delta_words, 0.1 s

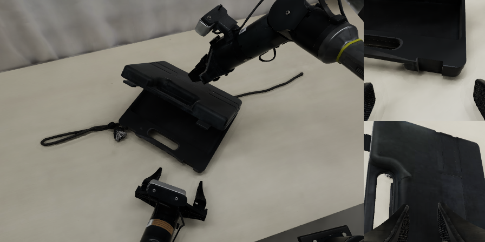R 37 447 362, -64 76 12, 48 28 83, 28. L -7 616 159, 26 46 85, 95 3 -31, 99. Camera 656, 0 89 47, 100 0 0

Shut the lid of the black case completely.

R tipaway 0 close 1 L right 13 down 18 away 20 cw 1 open 1
